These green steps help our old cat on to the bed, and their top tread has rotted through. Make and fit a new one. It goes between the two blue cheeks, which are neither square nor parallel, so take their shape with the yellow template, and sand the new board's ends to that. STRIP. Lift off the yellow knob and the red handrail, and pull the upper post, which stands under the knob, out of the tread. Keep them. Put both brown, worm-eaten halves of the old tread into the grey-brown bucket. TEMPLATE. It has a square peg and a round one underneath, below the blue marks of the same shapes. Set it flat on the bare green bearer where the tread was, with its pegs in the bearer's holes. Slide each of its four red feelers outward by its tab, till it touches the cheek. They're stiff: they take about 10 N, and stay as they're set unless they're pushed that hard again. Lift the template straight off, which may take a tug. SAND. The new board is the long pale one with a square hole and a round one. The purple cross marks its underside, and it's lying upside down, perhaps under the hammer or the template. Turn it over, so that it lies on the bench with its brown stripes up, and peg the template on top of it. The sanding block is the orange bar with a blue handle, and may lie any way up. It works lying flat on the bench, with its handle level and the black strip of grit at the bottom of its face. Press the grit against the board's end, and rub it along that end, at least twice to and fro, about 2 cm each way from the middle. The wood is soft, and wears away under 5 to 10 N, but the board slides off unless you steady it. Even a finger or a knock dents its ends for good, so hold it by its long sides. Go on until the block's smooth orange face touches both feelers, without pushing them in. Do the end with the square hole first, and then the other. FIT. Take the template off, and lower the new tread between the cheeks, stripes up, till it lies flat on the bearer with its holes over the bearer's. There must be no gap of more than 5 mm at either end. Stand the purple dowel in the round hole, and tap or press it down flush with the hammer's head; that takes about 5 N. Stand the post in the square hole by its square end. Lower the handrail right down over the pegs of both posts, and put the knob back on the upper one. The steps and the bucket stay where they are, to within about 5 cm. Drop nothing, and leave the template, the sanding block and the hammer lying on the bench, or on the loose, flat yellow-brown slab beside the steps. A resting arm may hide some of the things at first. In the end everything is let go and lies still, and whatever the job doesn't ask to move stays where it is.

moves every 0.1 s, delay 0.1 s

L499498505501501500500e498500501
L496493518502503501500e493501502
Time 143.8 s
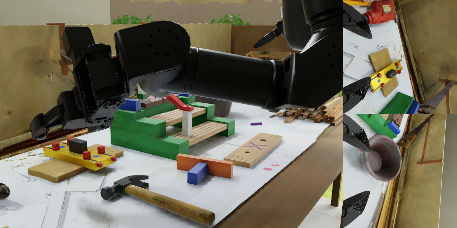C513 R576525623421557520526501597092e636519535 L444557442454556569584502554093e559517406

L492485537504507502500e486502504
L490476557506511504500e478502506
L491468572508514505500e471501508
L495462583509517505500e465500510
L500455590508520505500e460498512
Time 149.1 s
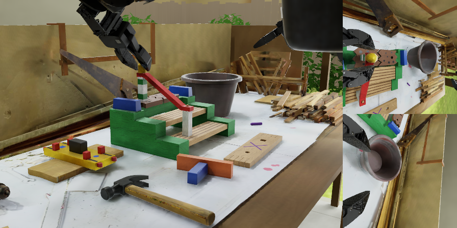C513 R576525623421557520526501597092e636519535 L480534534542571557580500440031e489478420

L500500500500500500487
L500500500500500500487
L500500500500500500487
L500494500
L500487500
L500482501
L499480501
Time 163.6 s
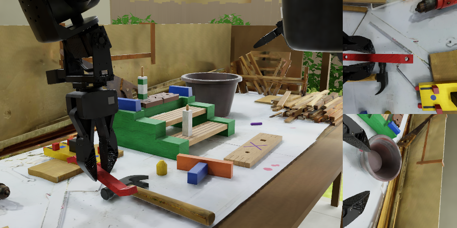C513 R576525623421557520526501597092e636519535 L465574423507600493571500571020e496457387

L498511484498500498490
L498514485498501498490
L497514483497501498490
L499512488
L498509490
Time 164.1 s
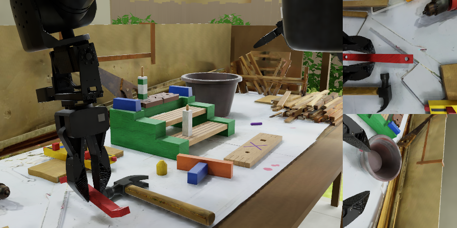C513 R576525623421557520526501597092e636519535 L463580415510599490572500570020e495459389

L499508491499500499490
L499506493
L500506497
L501507499
L501508499
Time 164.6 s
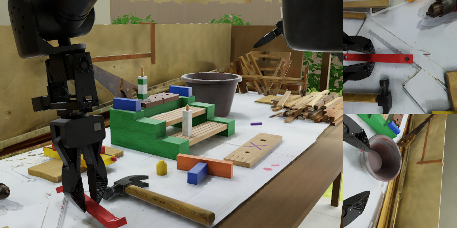C513 R576525623421557520526501597092e636519535 L462584413511599489572500570020e494460390

L501507499
L501505499
L501503499
L501502499
hold
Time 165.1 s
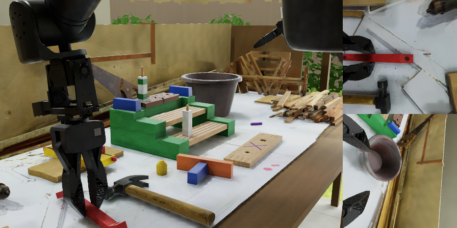C513 R576525623421557520526501597092e636519535 L462586412511599489572500570020e494461391

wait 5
L501500500500500500522
L501500500500500500522
L501500500499501500518
L499500500499501500508
hold
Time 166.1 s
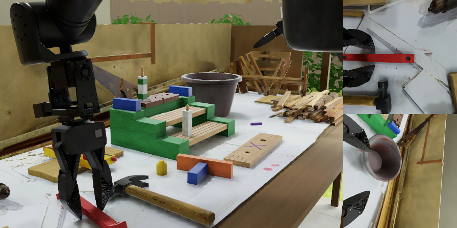C513 R576525623421557520526501597092e636519535 L463586412511599488572500569039e494461391

hold
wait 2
L498487501
L498475502
L496466513505505504500
L496464522510511508500
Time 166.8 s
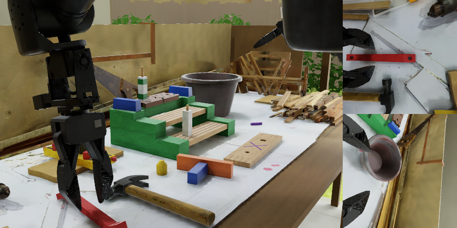C513 R576525623421557520526501597092e636519535 L463580413510599488573500568040e495459389

L499466531512513509500
L501470537512514508500
L501475538511513507500
L501479536510512506500
L501485527508509504500
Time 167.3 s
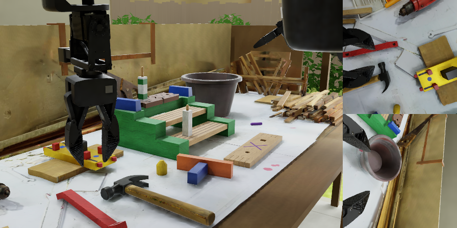C513 R576525623421557520526501597092e636519535 L462565428496600506587500550040e502452378

L502485529509509504500
L501484532510510505500
L502486528508508504500
L502487528508508503500
L502486533510511503500
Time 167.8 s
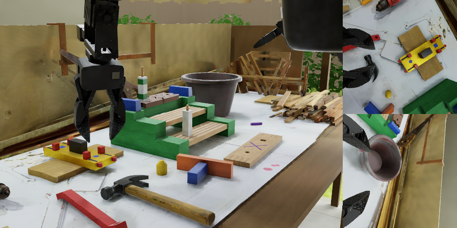C513 R576525623421557520526501597092e636519535 L463559442492597522593500536040e506450375

L502488528509509503500
L503489527509508503500
L503488532510510503500
L504491527508509501500
L505492526508509501500
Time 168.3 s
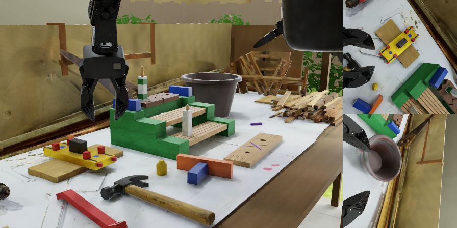C513 R576525623421557520526501597092e636519535 L464552459493591541598500518040e507449374

L505491531510510501500
L505493526508508501500
L504494526508509500500
L505492532510511500500
L503494526508508500500
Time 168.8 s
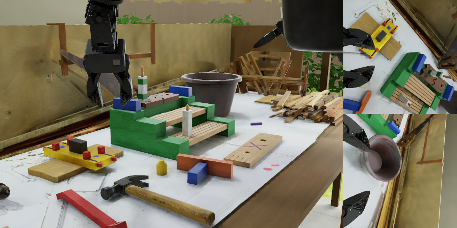C513 R576525623421557520526501597092e636519535 L466547472499584555600500502041e505450375

L504495526508508499500
L504493531509510499500
L504495526508508499500
L504496527508508499500
L505496531509510498500
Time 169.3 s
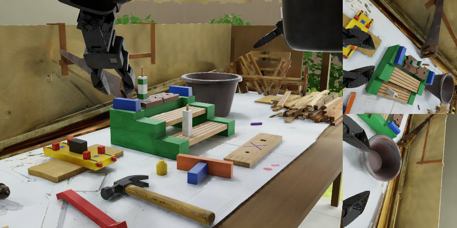C513 R576525623421557520526501597092e636519535 L467543487509574567599500486041e501453380

L505496527508509498500
L504497526508509498500
L505497531509510498500
L504498527508508498500
L505499527508508497500
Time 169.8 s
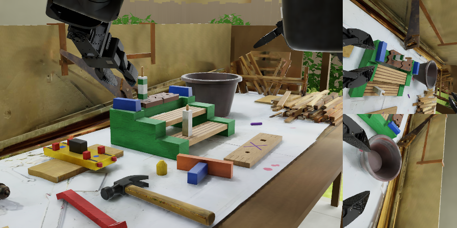C513 R576525623421557520526501597092e636519535 L470540503524562575595500469041e494458389

L506499531509510496500
L505500528507509497500
L505502528507508497500
L506501533509510495500e493527536
L506503528507508496500e496526533
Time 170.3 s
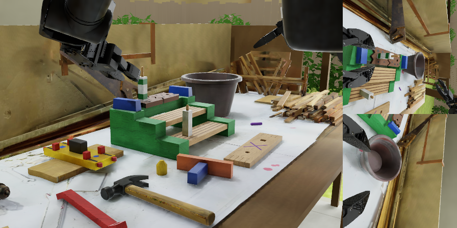C513 R576525623421557520526501597092e636519535 L473539517541548578589500454041e489466403

L505506525507506496500
L507508522507507496500
L507511521506507496500
L505508517504505497500
L502505510502502499500
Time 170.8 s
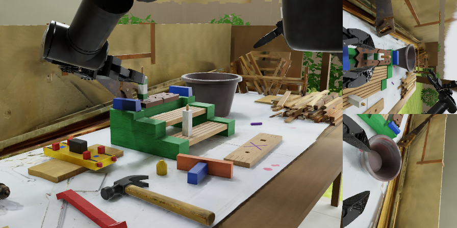C513 R576525623421557520526501597092e636519535 L477542528554536576581500442041e489478420

L503505506
L503506505
L504507505
L504506505
L503506504
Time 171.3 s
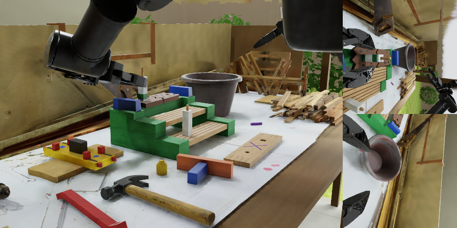C513 R576525623421557520526501597092e636519535 L478545531555535576581500441041e490481425

L504505504
L504506504
L503504503
L502502501
hold
